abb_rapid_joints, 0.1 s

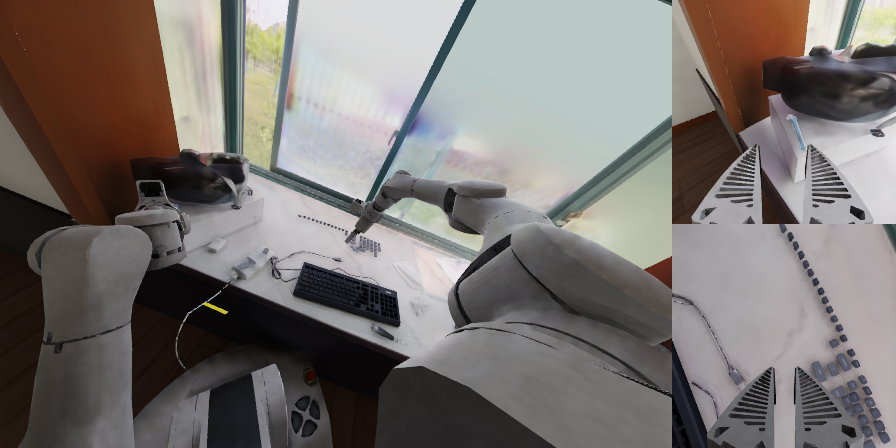R joints 42 -65 -117 -64 52 -41 44, 556 -524 72, 19 7 -98, 54 -84 5, 29. L joints 49 -12 15 -131 -20 74 47, 602 147 191, 81 16 -57, 20 -98 0, 69. Base. Head -29 44. Camera 51 -3 653, 63 -51 -59, -40 -86 31
T_ROB_R: MoveAbsJ [41.6,-65.0,-116.5,-64.4,51.8,-41.1,43.7], vmax, fine, tool0;
T_ROB_R: g_MoveTo 28.5;
T_ROB_L: MoveAbsJ [49.3,-11.6,14.5,-130.8,-19.5,74.2,46.9], vmax, fine, tool0;
T_ROB_L: g_MoveTo 68.6;
Set_base [0.0,0.0,0.0];
Set_head [-29.4,43.9];

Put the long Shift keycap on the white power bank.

T_ROB_R: MoveAbsJ [36.8,-64.1,-112.9,-56.1,49.8,-36.2,47.2], vmax, fine, tool0;
T_ROB_R: g_MoveTo 28.1;
T_ROB_L: g_MoveTo 70.0;
Set_base [0.0,0.0,-0.1];
Set_head [-29.4,43.7];
